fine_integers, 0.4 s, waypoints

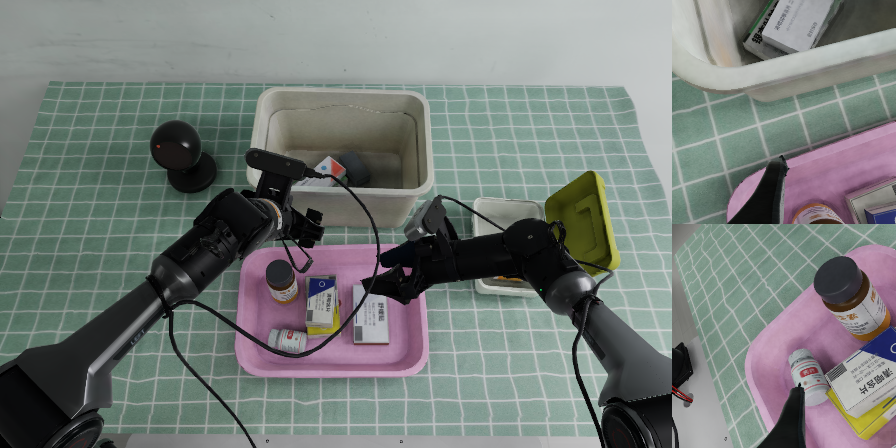R 280 -65 182, 7 85 -53, 75 -39 -53, 70. L 366 76 196, 50 -15 -85, -32 -95 -1, 74. Camera 5 -3 862, 46 0 -89, 0 -100 0
28029,-6467,18197,-20018,-8698,-5708,7027,36576,7579,19614,29166,-4789,8205,7404

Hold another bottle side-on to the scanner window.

28030,-6465,18191,-20023,-8696,-5713,7102,28875,10160,16093,29800,-3275,7896,7410
